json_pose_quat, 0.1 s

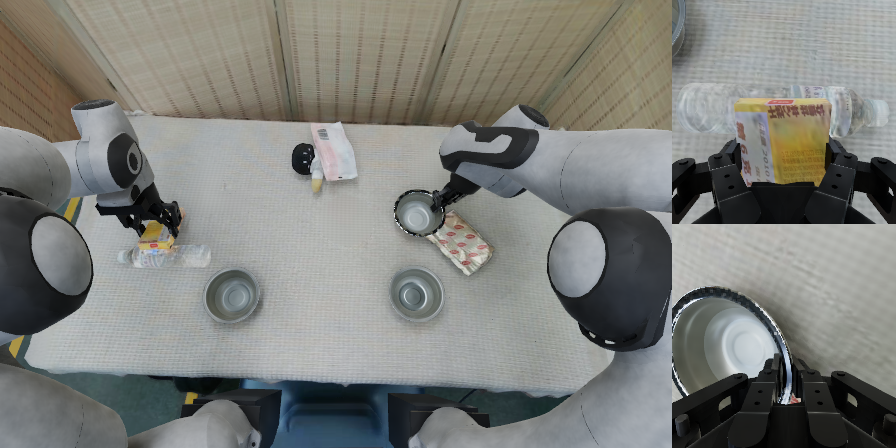R 548 -258 38, -15 31 -94, 39 -86 -34, 7. L 433 444 76, -41 -3 -91, -7 100 0, 62. Camera 143 7 875, 38 1 -92, 3 -100 1
{"right": {"position": [0.548, -0.258, 0.038], "rotation": [0.168, -0.962, -0.210, 0.039], "gripper": 0.007}, "left": {"position": [0.433, 0.444, 0.076], "rotation": [0.210, 0.036, -0.977, 0.006], "gripper": 0.062}}

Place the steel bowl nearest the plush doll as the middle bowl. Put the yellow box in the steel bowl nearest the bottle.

{"right": {"position": [0.548, -0.258, 0.039], "gripper": 0.000}, "left": {"position": [0.432, 0.444, 0.107], "rotation": [0.211, 0.035, -0.977, 0.008], "gripper": 0.022}}
